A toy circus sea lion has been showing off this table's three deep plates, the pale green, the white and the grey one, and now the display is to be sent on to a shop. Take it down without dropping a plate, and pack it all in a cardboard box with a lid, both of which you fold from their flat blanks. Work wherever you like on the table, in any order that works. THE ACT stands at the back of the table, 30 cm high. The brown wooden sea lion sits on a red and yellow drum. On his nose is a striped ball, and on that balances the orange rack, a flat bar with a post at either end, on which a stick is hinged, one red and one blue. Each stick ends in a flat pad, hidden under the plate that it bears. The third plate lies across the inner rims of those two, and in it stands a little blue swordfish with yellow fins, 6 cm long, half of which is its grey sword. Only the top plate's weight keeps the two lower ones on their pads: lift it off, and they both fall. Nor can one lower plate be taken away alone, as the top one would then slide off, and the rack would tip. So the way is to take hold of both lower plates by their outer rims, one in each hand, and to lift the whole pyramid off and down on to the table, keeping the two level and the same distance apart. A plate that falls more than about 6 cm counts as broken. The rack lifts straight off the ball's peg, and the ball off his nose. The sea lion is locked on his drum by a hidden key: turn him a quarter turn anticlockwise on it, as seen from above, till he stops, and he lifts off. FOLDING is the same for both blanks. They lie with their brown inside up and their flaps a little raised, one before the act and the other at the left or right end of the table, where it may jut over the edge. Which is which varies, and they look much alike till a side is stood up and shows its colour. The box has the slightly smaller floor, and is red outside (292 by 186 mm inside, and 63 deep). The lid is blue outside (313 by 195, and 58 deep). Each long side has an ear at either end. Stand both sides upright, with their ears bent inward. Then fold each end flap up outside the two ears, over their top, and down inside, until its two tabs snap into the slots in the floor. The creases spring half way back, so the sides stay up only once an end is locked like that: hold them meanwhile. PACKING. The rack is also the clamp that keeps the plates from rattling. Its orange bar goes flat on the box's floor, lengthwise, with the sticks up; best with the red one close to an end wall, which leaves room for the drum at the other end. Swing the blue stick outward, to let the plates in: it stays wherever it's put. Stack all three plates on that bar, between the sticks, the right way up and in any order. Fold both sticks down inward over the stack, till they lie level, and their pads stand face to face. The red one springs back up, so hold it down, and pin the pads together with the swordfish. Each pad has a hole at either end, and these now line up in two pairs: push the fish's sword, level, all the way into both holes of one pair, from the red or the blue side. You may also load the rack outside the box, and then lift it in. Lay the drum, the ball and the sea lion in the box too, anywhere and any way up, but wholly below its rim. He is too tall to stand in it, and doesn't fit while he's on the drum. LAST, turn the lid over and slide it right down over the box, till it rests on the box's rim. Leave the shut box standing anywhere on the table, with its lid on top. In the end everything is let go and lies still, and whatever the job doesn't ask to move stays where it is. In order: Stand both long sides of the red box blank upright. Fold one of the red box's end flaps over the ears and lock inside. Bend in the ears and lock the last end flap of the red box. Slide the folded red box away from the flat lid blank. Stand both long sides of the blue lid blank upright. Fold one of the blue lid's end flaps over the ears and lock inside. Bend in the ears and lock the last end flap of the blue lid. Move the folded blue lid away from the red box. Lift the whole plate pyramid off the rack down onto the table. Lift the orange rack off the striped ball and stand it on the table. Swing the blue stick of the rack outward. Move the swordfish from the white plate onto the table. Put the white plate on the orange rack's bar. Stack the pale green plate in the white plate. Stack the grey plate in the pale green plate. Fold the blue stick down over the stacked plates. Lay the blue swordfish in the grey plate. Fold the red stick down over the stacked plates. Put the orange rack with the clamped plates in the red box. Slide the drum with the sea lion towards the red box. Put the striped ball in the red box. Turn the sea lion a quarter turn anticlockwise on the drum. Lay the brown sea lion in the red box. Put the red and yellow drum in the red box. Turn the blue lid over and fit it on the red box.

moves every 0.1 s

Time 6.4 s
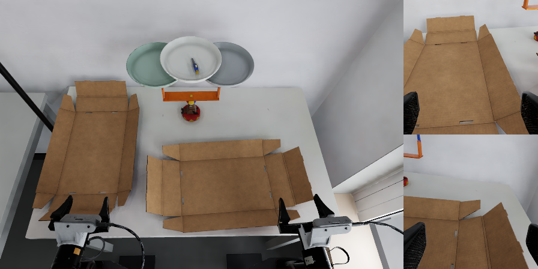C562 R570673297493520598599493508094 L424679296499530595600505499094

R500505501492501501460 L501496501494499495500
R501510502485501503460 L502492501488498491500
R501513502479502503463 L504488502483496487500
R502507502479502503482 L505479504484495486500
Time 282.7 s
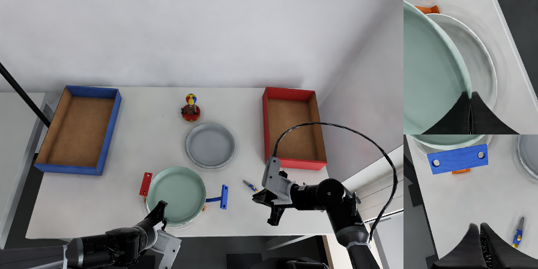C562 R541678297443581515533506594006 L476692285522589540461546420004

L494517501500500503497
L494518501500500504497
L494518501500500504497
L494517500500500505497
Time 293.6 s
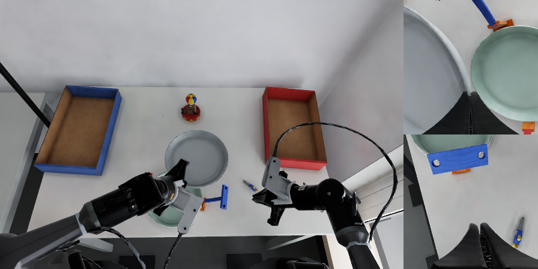C562 R541678296443581515533506594006 L489666304526588539455547424003

L484504462499495503497
L484514465499495504497
L484524466500495505497
L486527471500496505497
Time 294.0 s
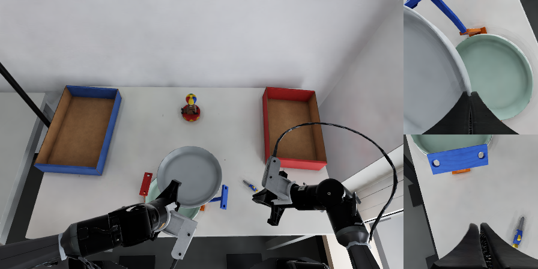C562 R541678296443581515533506594006 L485668289524589539460546421003

L487535482501497505497
L489542491501498505497
L491548496502500505497
L487544500502501504497
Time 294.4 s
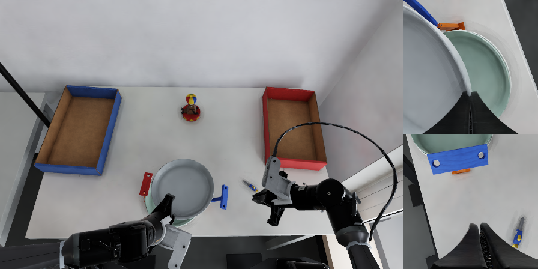C562 R541678296443581515533506594006 L482678285522589539463545419003

L483538502503502504497
L481532504503502505497
L482525505503501505497
L484521505502501505497
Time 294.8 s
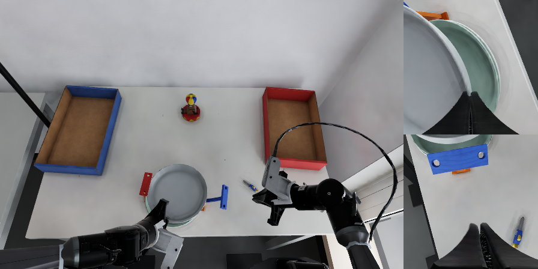C562 R541678296443581515533506594006 L477687285523589539462545419003

L488516505502501505497
L491516504502501505497
L492516503502502505497
L492517503502502505497
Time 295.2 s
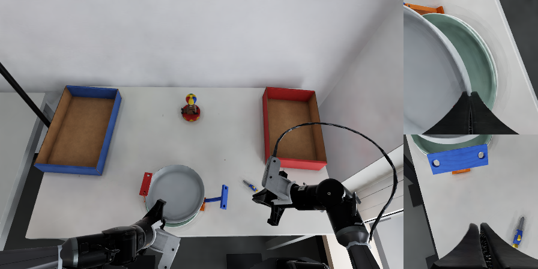C562 R541678296443581515533506594006 L475690285523589540463546419003

L492518503501501505497
L492518503501501506497
L492518502501501506497
L492517502501502506497
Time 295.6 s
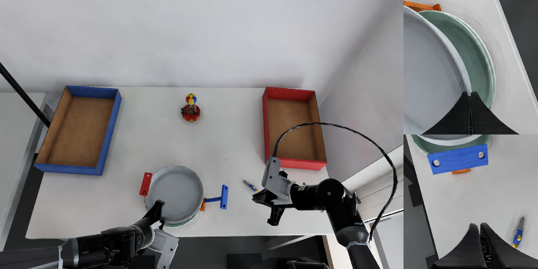C562 R541678296443581515533506594006 L475692285524588540463547419003

L493515502501502507497
L493513502501501507497
L494512502501501507497
L493511502501501507497
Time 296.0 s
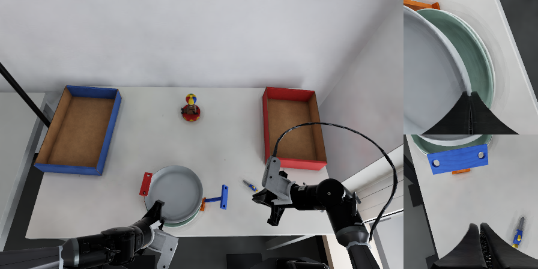C562 R541678296443581515533506594006 L475693285524588540464547419003

L493511502501502507497
L493511502501502507497
L493512501501502507497
L494512501501502507497
L494511501501502507497
L493511502501502507497
L493511502501501507497
L493511502501502507497
L493511502501502507497
L492517501501502509497
L490522500502503511497
L489527500502503513497
L489529500502503513497
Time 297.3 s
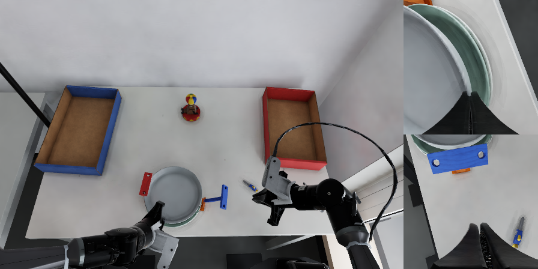C562 R541678296443581515533506594006 L474696286521589541462546420003

L489527499502503512497
L489524499501502510497
L489519500501502509514
L490515500501502508512
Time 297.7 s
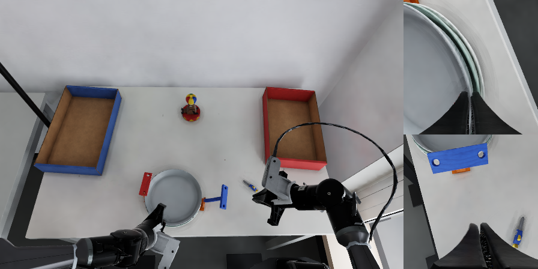C562 R541678296443581515533506594006 L474700285519589541460546421010

L489513500501502508508
L489512500501501509500
L489512500501501509500
L489512500501501509500
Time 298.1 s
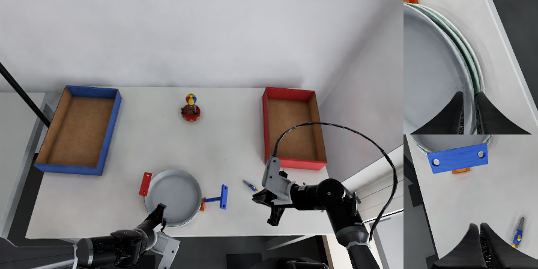C562 R541678296443581515533506594006 L474700285520589541460546420014

L488497497501501508500
L488482494502501507500
L488485495502501507500
L485491498499498505493
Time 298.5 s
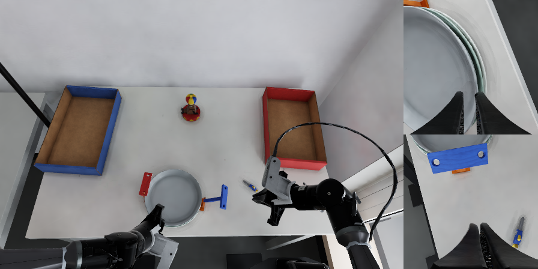C562 R541678296443581515533506594006 L473694283521589541461546420012

L483497501496496503493
L482496501495495501500
L481496502494494500500
L479492502492492497500
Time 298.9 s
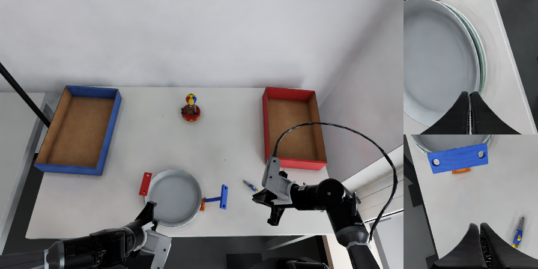C562 R541678296443581515533506594006 L470690283525589538471544415005

L477489502489490494500
L477491502488491494500
L479495502488492495500
L483499501489494496500
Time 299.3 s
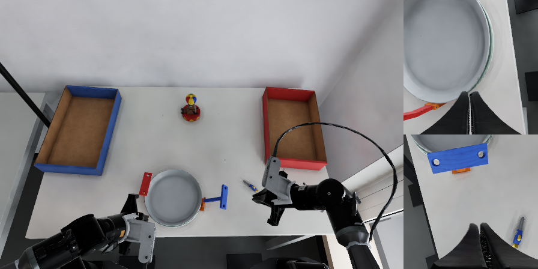C562 R541678296443581515533506594006 L463684285532589532488538408005

L485502501489495496500
L488504500489496496500
L489505500488496495500
L491506499487497494500
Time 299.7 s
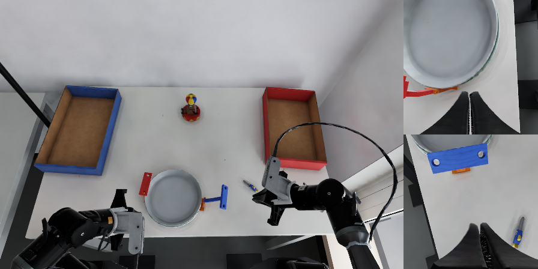C562 R541678296443581515533506594006 L458683287536589529499531405005

L493507499486497493500
L495507500486497491500
L496505501486497490500
L497506504484496487500
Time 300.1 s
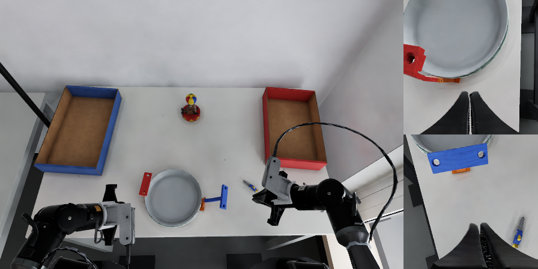C562 R541678296443581515533506594006 L454682289542587527508526404005

L498506507483495484500
L501506514482493480500
L505505519481491477500
L509506523481490476500
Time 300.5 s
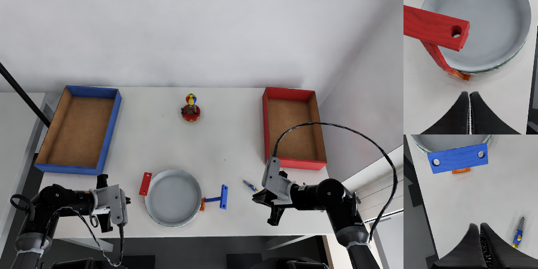C562 R541678296443581515533506594006 L450683297550583524523513404005

L513507525482489475500
R492507500501499499500 L515506521485493479500
R486513500502498499500 L515505516488496484500
R486513502 L513503509491499488500
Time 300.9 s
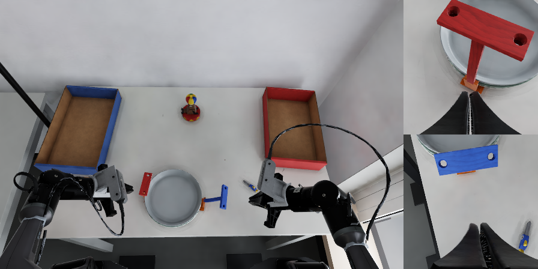C562 R538680295443581513531506595006 L450685305559578521534500406005

R488512504 L513502502493500489500
R489510505502501499500 L514501496493501490500
R490510503 L514500494493502491500
R492508504502500499500 L514501493493502491500
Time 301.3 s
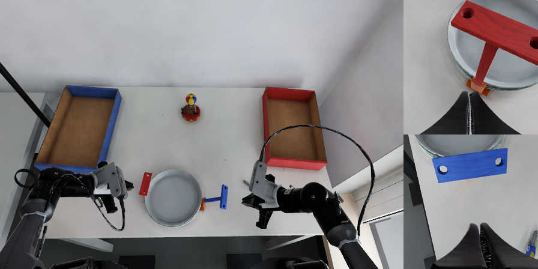C562 R535684296444582513530505595006 L450686307559578522535500406005

R493507504 L514501492493502491500
R495505504 L514501492493503491500
R496505504503500498500 L515501492493503491500
R497506504504500497500 L515501491492503491500
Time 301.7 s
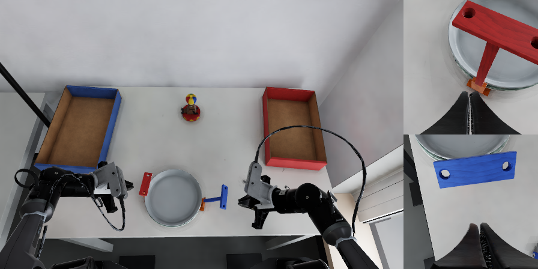C562 R532686295444582513529505596006 L450686307559578523535501406005

R498506504504500497500 L515501491492502491500
R500504504504501498500 L515500491493502491500
R502502504503501498500 L516500491493502491500
R502500504503501499500 L515501491493502491500
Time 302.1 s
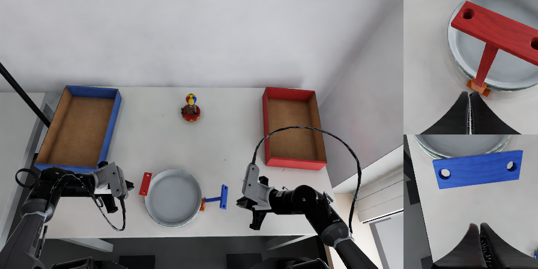C562 R532687295445582514529503596006 L450686307559578522535501406005

R502499504 L515501491493502491500
R502499504 L515500491492502490500
R502499504 L515500490492502490500
R502499504503500499500 L515500490492503491500
R502499504503500499500 L515500490492503491500
R502499504503500499500 L515500490492502490500
R501499504 L514500490492502490500
R501499503 L514500490492503491500
R501499503 L514500490492503491500
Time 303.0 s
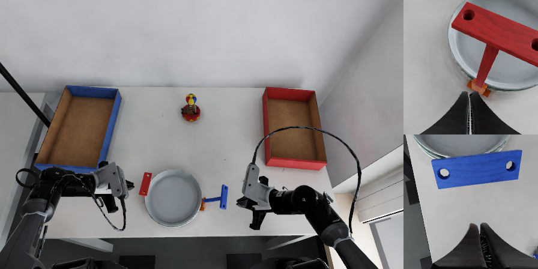C562 R532687296445582514529503596006 L451686307559578523535501406005

R502499503 L514500490492502491500
R502499503 L514500490492502490500
R501499503 L515500490492502490500
R501499502 L514500490493503491500
R501499502 L514501490493503491500
R493495507 L515500490492503491500
R485492512 L514500490492502491500
R480490515 L514500490492502490500
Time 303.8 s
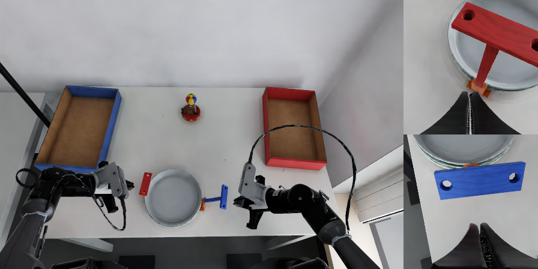C562 R528686296445582513528503596006 L451686307559578523535501406005

R479490517502502499500 L514500491493503491500
R474484516503502499500 L514500491493503491500
R470477516504502499500 L514500490492502491500
R465475516504502500500 L514500490492502491500
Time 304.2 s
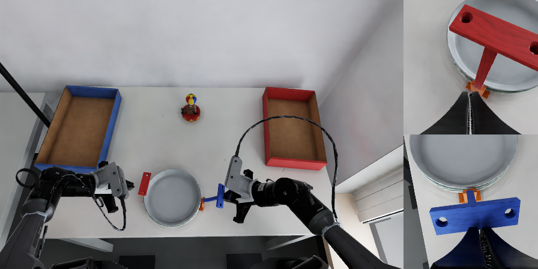C562 R519683299446583512528505596006 L451686307559578523535501406005

R462476517504502500500 L514500491492502491500
R472481515505502500500 L514500491493503491500
R471485515506502501500 L514500490493503491500
R466486516507502501500 L514500490493503491500
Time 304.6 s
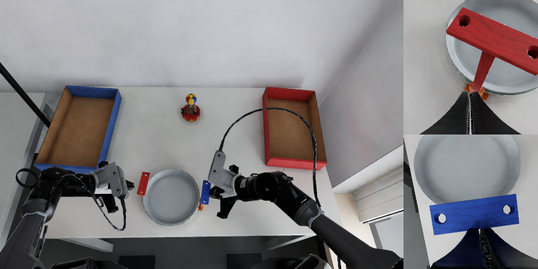C562 R509681300447584510528506596006 L451686307559578523535501406005

R473486516507502502500 L514500491492502491500
R470490517507502502500 L514500490492502491500
R466493518508502502500 L514500490493503491500
R461498519509502502500 L514500490493503491500
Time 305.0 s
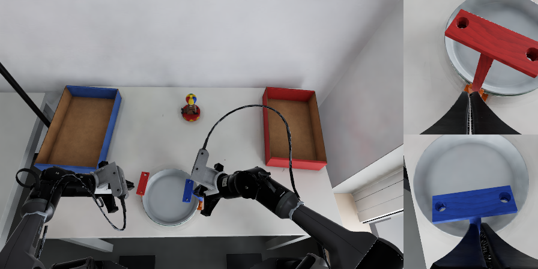C562 R499683302448585509528507596006 L451686307559578523535501406005

R460502519509502503500 L514500491493503491500
R465507518509501504500 L514501490492503491500
R469510518509501504500 L514501490492502491500
R477507517509501504500 L514500491493502491500
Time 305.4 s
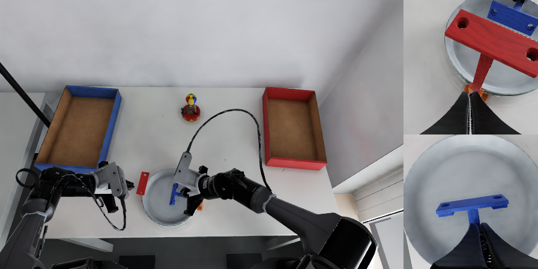C562 R489692303450586509530508595006 L451686307559578523535501406005

R483502515510501505500 L514500490493503491500
R490495513510500505500 L514500490493503491500
R495493510510500505500 L514500491493503491500
R498490508509500503500 L514501490492502491500
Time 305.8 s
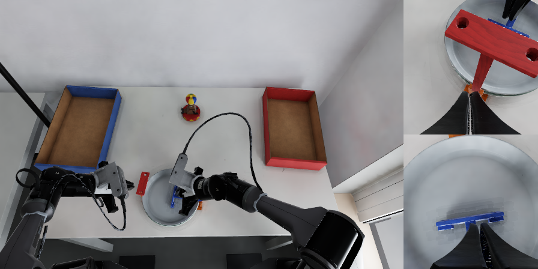C562 R486696305448584511530507595006 L451686307559578523535501406005

R500489508508500502500 L514500490492502491500
R511476505508499502500 L514500491493503491500
R522462503507499502500 L514500491493503491500
R534461504507500501522 L514500490493503491500
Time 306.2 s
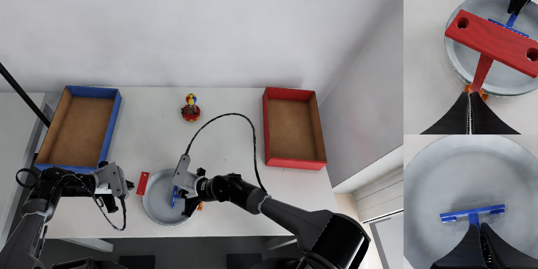C562 R490694303448585510530507595011 L451686307559578523535501406005

R541463509508501502522 L514501490492502491500
R543470512508502502511 L514500490492502491500
R544478512508504501500 L514500490493503491500
R544482512507507501500 L514500491493503491500
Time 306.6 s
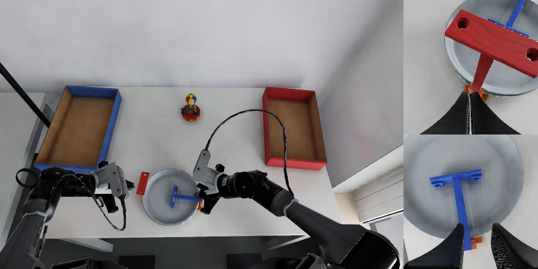C562 R501689305449585512532506594028 L451686307559578523535501406005

R546486512507509500500 L514500491493503491500
R532487511507506500500 L514500490492502491500
R532488510507506500500 L514500490492503491500
R537489510507507499500 L514500491493503491500
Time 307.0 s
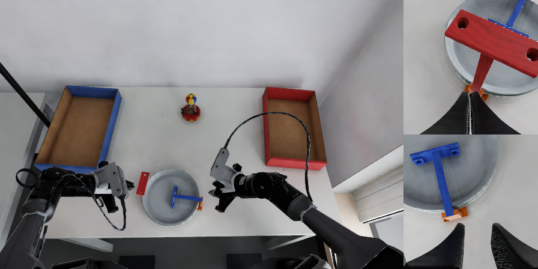C562 R514688306451585517542506591028 L451686307559578523535501406005

R545491511506508499500 L514500491493503491500
R547491511506509498500 L514500490493503491500
R548492510506509498500 L514501490492502491500
R547492509505509498500 L514500490492502491500
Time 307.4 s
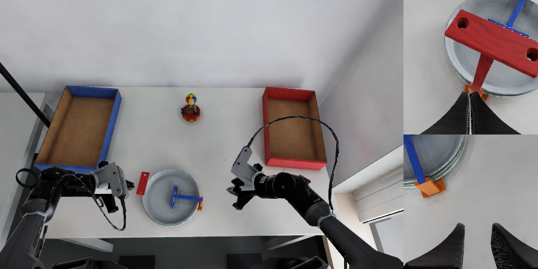C562 R529688308454586522552506585028 L451686307559578523535501406005

R548494509505509497500 L514500490493503491500
R548495508505509497500 L514500491493503491500
R544496506505508497500 L514500490493503491500
R537505505504505497500 L514500490492502491500
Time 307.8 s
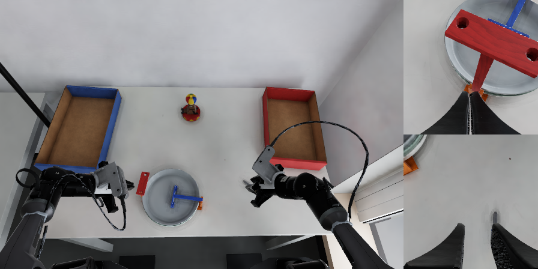C562 R543689310458586527561505579028 L451686307559578523535501406005

R529511504504503497500 L514500491492502491500
R523514503504502497500 L514500491493503491500
R520514504503503497500 L514501490493503491500
R518513506503503497500 L514500490493503491500
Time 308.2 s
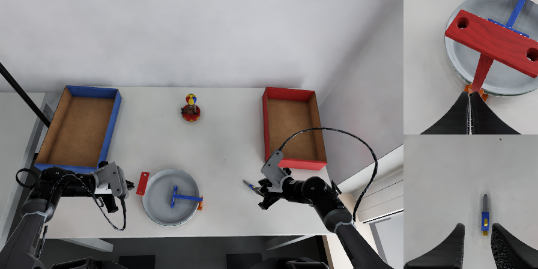C562 R549694310459586529563504578028 L451686307559578523535501406005

R515509506503502498500 L514500490492502491500
R512508505503501498500 L514500491492502491500
R509507503503500498500 L514500491493503491500
R508507502503500497500 L514501490493503491500
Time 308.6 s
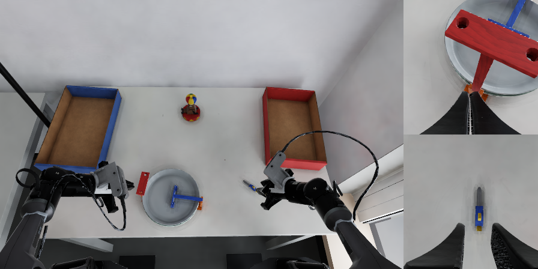C562 R551697310459586530564504577028 L451686307559578523535501406005

R508507502502500497500 L514500490493503491500
R508507502502500497500 L514500490492502491500
R508507502 L514500490492502491500
R507504502 L514501490493503491500
